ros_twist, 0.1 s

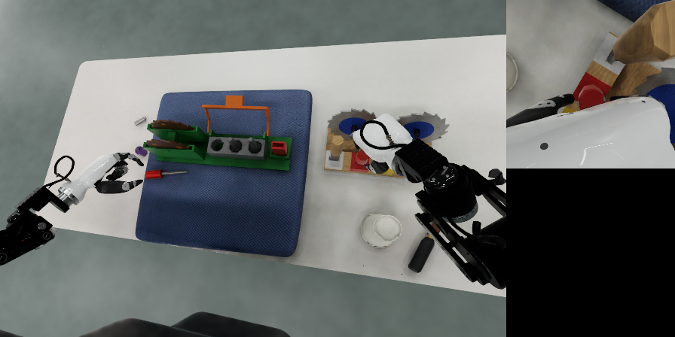R 433 -219 84, -12 24 -96, 87 49 2, 39, tips -36 117 223, -30 171 204, -40 120 159, -60 125 150, -80 130 142. L 348 322 74, 17 -81 -56, 98 19 4, 35, tips 36 119 224, 31 171 208, 41 123 159, 61 128 151, 82 135 145. Camera 228 -136 745, 22 23 -95, 14 -97 -20

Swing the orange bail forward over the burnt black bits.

right_twist: {linear: {x: 0.000, y: -0.021, z: 0.095}, angular: {x: 0.01, y: 0.03, z: 0.00}}
right_gripper: {position: 0.045}
right_thumb: {thumb_x: 0.000, thumb_y: 0.000, thumb_z: 0.000}
right_index: {index_x: 0.000, index_y: 0.000, index_z: 0.000}
right_middle: {middle_x: 0.000, middle_y: 0.000, middle_z: 0.000}
right_ring: {ring_x: 0.000, ring_y: 0.000, ring_z: 0.000}
right_little: {little_x: 0.000, little_y: 0.000, little_z: 0.000}
left_twist: {linear: {x: 0.000, y: 0.000, z: 0.000}, angular: {x: 0.00, y: 0.00, z: 0.00}}
left_gripper: {position: 0.040}
left_thumb: {thumb_x: 0.000, thumb_y: 0.000, thumb_z: 0.000}
left_index: {index_x: 0.000, index_y: 0.000, index_z: 0.000}
left_middle: {middle_x: 0.000, middle_y: 0.000, middle_z: 0.000}
left_ring: {ring_x: 0.000, ring_y: 0.000, ring_z: 0.000}
left_little: {little_x: 0.000, little_y: 0.000, little_z: 0.000}
